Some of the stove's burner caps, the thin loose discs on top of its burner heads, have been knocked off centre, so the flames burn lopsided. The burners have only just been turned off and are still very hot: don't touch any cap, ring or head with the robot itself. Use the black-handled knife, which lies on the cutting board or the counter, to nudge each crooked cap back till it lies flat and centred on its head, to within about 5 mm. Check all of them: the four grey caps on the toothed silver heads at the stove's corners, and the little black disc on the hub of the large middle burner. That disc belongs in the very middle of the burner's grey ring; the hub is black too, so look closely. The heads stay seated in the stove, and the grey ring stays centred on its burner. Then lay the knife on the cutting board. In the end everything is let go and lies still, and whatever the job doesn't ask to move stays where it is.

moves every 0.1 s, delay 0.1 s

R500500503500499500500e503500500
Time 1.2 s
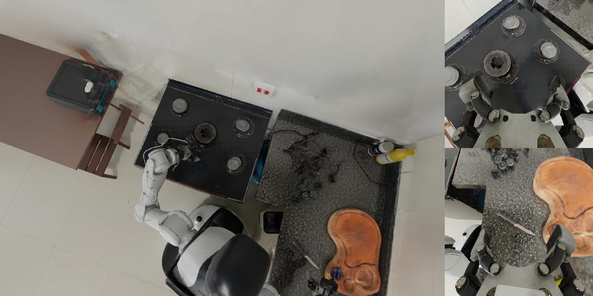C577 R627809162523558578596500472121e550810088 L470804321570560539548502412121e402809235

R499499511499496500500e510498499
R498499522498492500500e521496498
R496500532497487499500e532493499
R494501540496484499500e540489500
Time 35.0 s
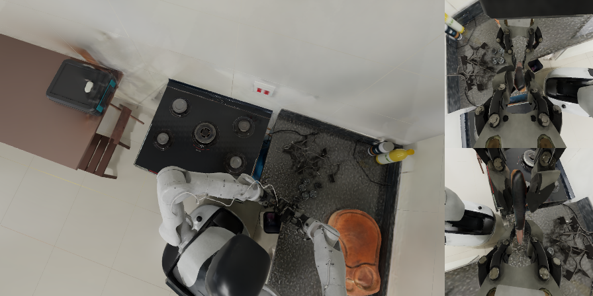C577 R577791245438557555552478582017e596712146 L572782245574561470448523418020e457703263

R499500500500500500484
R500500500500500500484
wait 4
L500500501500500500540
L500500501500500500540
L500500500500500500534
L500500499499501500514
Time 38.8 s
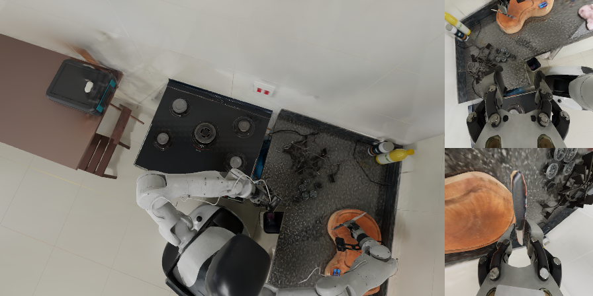C577 R676816213496592539452464580017e607731164 L561764247574561470448522418060e440700259

R533503442476478486490e505516509
R525500450478482490490e504513508
R518497464482487494490e503511506
R511497478489493496490e502507504
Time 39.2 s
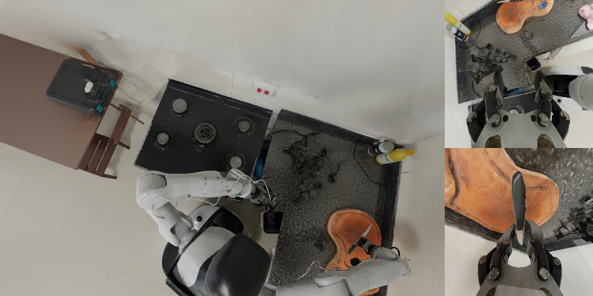C577 R687815192504600509428497569017e608736167 L561764247574561470448522418060e440700259

R505500492496497498490e500502501
R501501497
hold
hold
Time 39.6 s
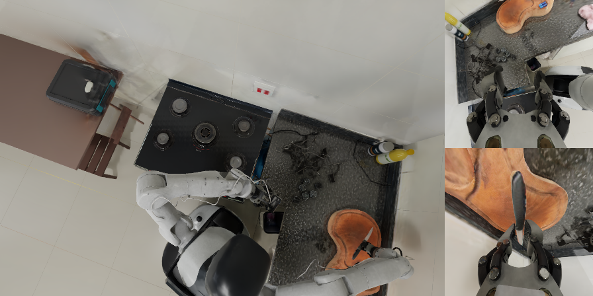C577 R688815191506600505426501567017e609737167 L561764247574561470448522418060e440700259

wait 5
R501506502
R503511503
R503515504
R503515504
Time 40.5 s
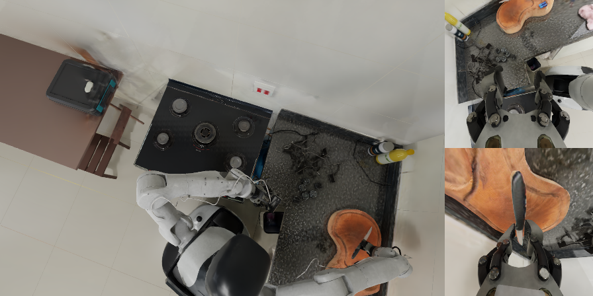C577 R689819191506600505426501567017e610740168 L561764247574561470448522418060e440700259

R503514504
R504514504
R503511504
R501512502
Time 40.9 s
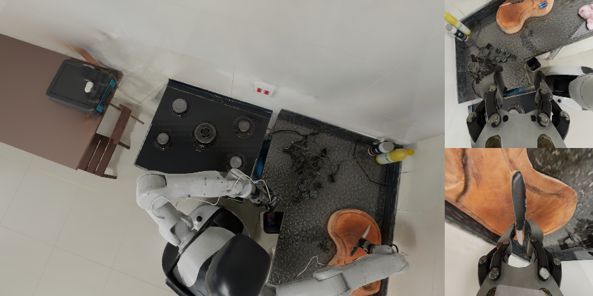C577 R690824193506600505426501567017e611745168 L561764247574561470448522418060e440700259

R501514501
R501516500
R500515500
R500515501
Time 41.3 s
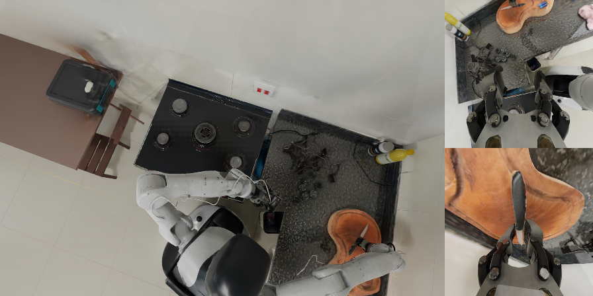C577 R690829193506600505426501567017e612749169 L561764247574561470448522418060e440700259

R500512501
R500509500
R501507501
R500508500
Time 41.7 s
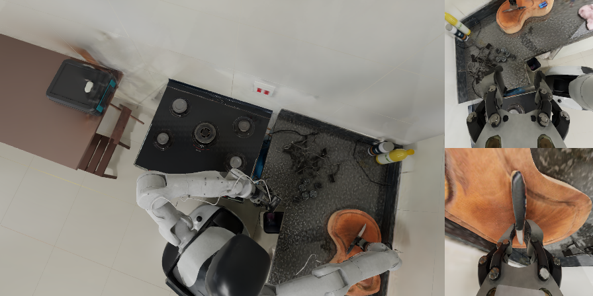C577 R690834193506600505426501567017e612751169 L561764247574561470448522418060e440700259

R500505500
hold
R500501500500501500539
R500500500500501500539
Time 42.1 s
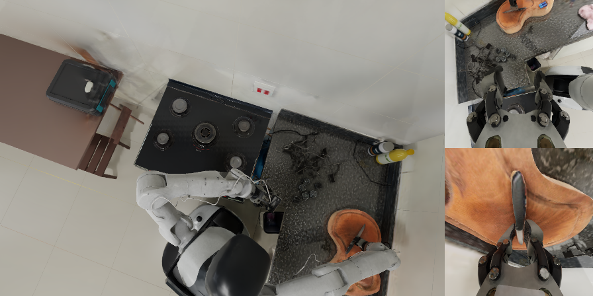C577 R690835193506600505426501567023e612752169 L561764247574561470448522418060e440700259

R500500501501500500532
R500500501501500500513
hold
hold
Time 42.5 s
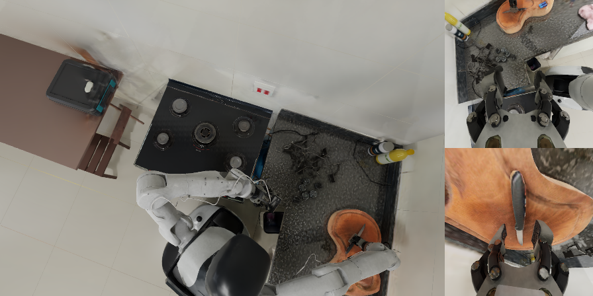C577 R690835193506600505426500567055e612752169 L561764247574561470448522418060e440700259

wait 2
R500494500
R499488500
R499485500
R498485499499500500518
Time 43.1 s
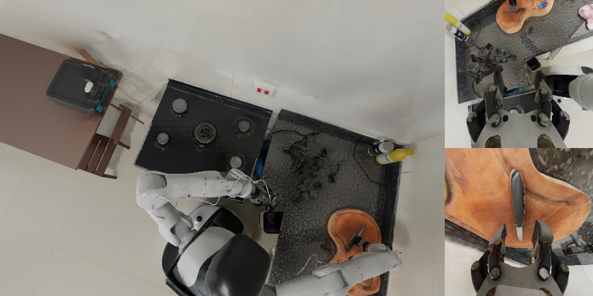C577 R690831193505600506427500568055e612749169 L561764247574561470448522418060e440700259

R497485499499500500518
R497485499499500500512
R497485498
R497485498
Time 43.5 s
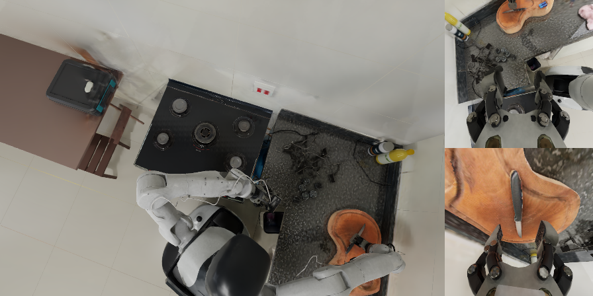C577 R689826193505600506427500568072e611745169 L561764247574561470448522418060e440700259

R497486498
R496485499500499500518
R496485498500499500518
R496485498499500500512
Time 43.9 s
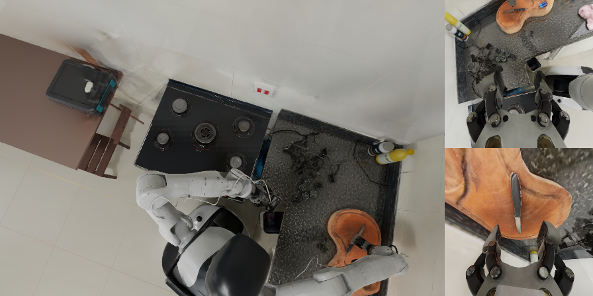C577 R687821192505600506427499568083e609740168 L561764247574561470448522418060e440700259

R496485498
R497485499
R497485498
R498491499
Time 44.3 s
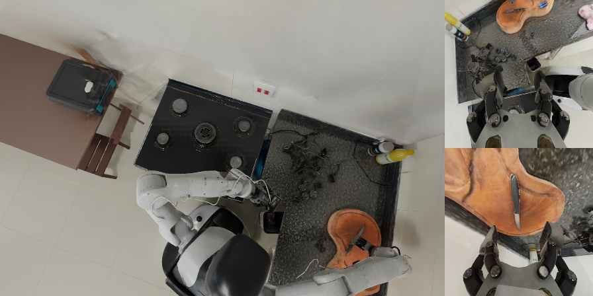C577 R686815192505600506427500568090e608736168 L561764247574561470448522418060e440700259

R499496499
hold
hold
hold
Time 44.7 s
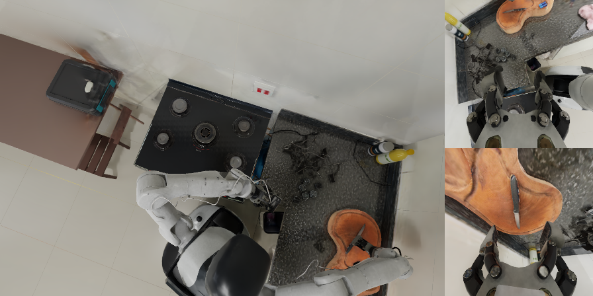C577 R685814192505600506427499568090e607734168 L561764247574561470448522418060e440700259

hold
hold
hold
hold
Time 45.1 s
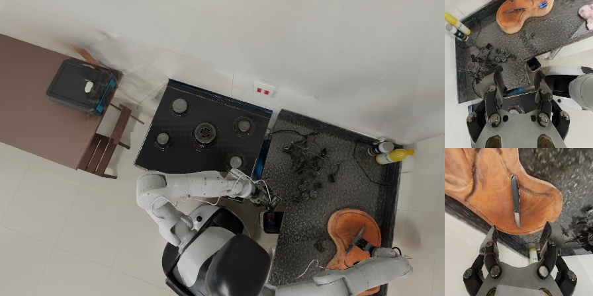C577 R685814191505600505427500568090e607734168 L561764247574561470448522418060e440700259

hold
hold
hold
hold
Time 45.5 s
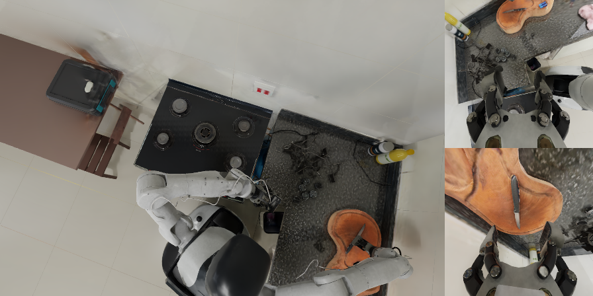C577 R685814191505600505427500568090e607734168 L561764247574561470448522418060e440700259

hold
hold
hold
hold
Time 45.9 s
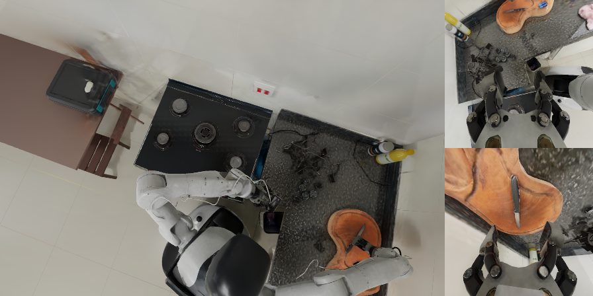C577 R685814191505600505427500568090e607734168 L561764247574561470448522418060e440700259

done
